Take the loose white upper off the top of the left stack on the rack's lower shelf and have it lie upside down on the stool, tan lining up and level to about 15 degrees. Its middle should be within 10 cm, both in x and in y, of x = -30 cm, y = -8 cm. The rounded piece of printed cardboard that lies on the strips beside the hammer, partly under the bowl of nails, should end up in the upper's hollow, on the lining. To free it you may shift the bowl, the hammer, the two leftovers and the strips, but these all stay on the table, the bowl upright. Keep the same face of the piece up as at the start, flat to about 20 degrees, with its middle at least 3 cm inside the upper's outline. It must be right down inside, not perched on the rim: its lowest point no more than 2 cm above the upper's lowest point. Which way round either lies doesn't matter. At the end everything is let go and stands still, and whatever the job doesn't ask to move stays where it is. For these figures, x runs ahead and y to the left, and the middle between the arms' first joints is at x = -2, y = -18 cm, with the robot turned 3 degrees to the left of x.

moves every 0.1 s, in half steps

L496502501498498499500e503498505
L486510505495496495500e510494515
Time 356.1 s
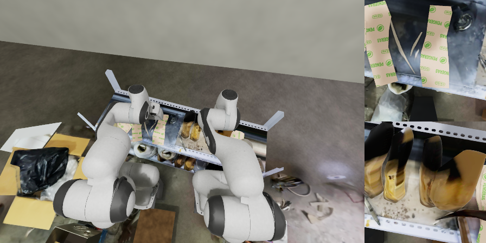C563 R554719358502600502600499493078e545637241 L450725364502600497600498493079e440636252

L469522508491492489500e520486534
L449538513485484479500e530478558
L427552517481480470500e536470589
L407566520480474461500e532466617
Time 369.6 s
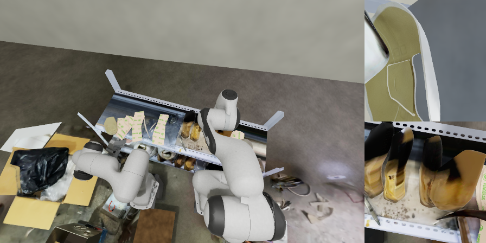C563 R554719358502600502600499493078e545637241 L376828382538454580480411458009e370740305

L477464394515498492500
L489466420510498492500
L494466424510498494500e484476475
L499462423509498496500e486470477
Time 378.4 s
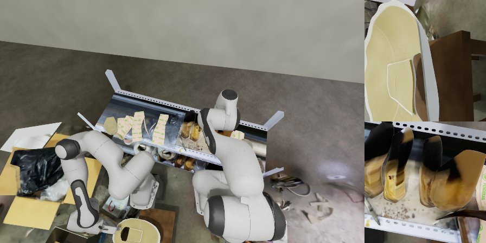C563 R554719358502600502600499493078e545637241 L410810218583554484447584509009e370708319

L524510517502488494500
L522506519501490496500
L522506519501490496500
L522506519501490496500
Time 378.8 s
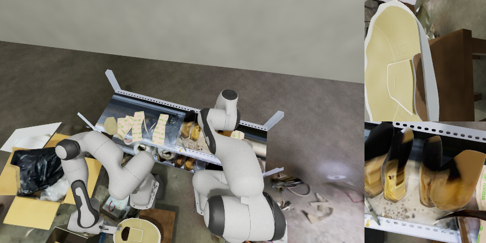C563 R554719358502600502600499493078e545637241 L411810219583553485448585509009e370708319

L519504516501492496500
L514502510501494496500
L507500504
hold
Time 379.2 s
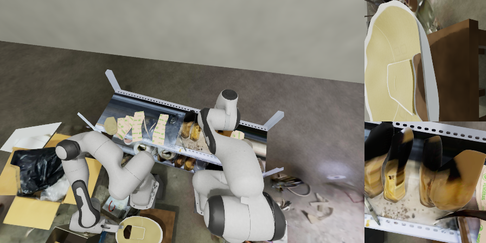C563 R554719358502600502600499493078e545637241 L413811220585552488449586507009e370709319

hold
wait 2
L516524500
L535546499
L538548498
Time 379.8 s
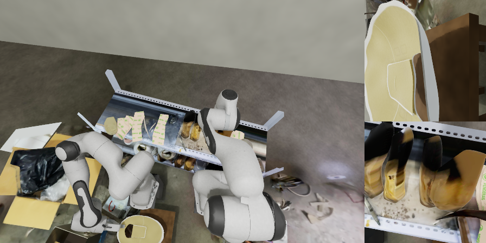C563 R554719358502600502600499493078e545637241 L415814221585552490449586507009e369711317

L548560492
L551566489
L541556488
L541556488e487536463
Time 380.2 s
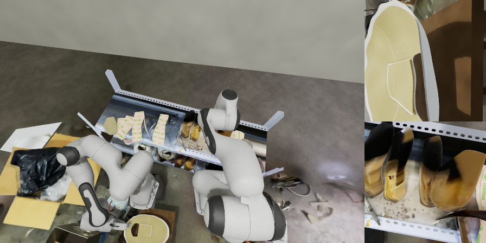C563 R554719358502600502600499493078e545637241 L423822222585551490449586507009e368717314

L537552487499506502500e488530461
L534550489
L525540490
L517536490
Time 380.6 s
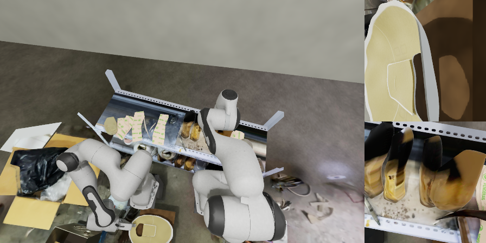C563 R554719358502600502600499493078e545637241 L428829221586551490450586507009e366721309

L511532491497504503500e492512471
L507530491497504503500e492508471
L507526491
L505522491
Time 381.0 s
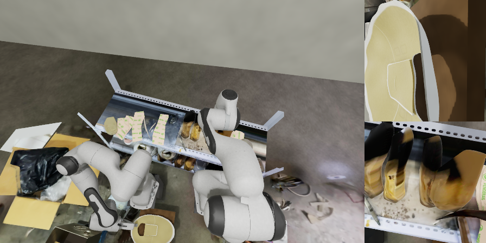C563 R554719358502600502600499493078e545637241 L430833221585552491448585506009e366723306

L505520491498506499500
L505520491498508499500e493502473
L505520491498508499500e492500471
L503514490500506500500
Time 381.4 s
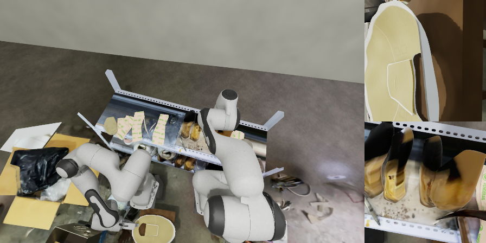C563 R554719358502600502600499493078e545637241 L431836221585552490449586506009e365724303

L498508491
L496502491
L494502492500506500500
L494500492500508500500
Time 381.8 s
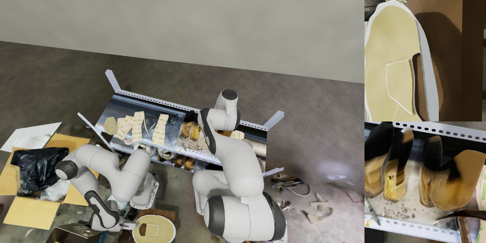C563 R554719358502600502600499493078e545637241 L432836221585552490449586506009e365724302

L494500492500508500500
L495502495
L497500497
hold
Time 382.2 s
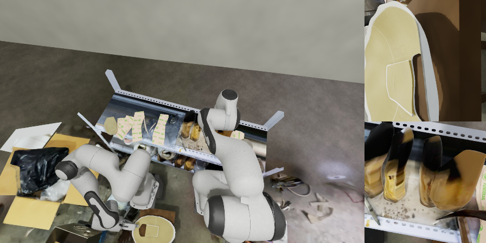C563 R554719358502600502600499493078e545637241 L431836220585551488450586507009e365724301

hold
hold
hold
hold
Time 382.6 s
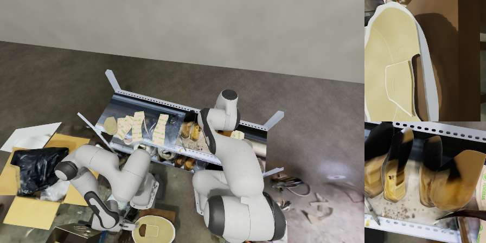C563 R554719358502600502600499493078e545637241 L431837220585551488449586507009e365724301

hold
hold
hold
hold
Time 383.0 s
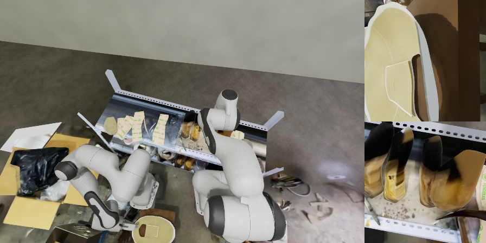C563 R554719358502600502600499493078e545637241 L431836220585552488449586507009e364723301

L498500501500500500540
L498500501500500500540
L501498504500498500540
L505498505501498498519
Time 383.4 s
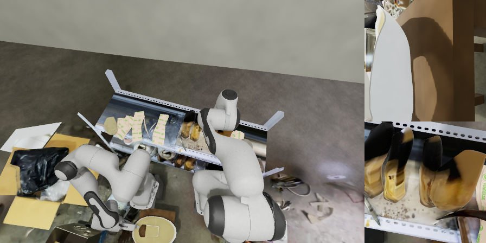C563 R554719358502600502600499493078e545637241 L430837219584553487448585508057e364723301

L507498504501498498505
L507498504
L507498504
L506498502
L480482505
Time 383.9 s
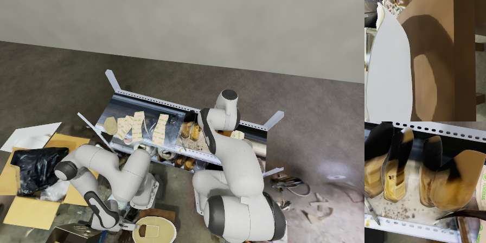C563 R554719358502600502600499493078e545637241 L431837220584552487448585508059e364722301

L452466508
L426442511499498502500
L410420510
L411394515498500506500
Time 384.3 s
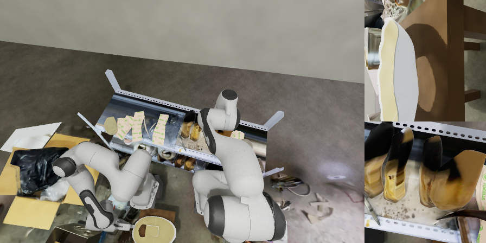C563 R554719358502600502600499493078e545637241 L422831220584553489448585508059e365716304

L420374517499500510500
L432362521501500513500
L440356523503500513500
L444354524505500514500
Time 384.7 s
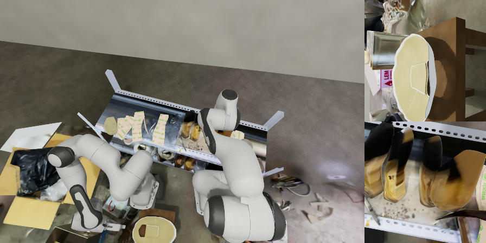C563 R554719358502600502600499493078e545637241 L411813221581557488443582507059e368700311

L443356526505500514500
L443358526506500516500
L441362527506502516500
L460400524505502512500e556420547
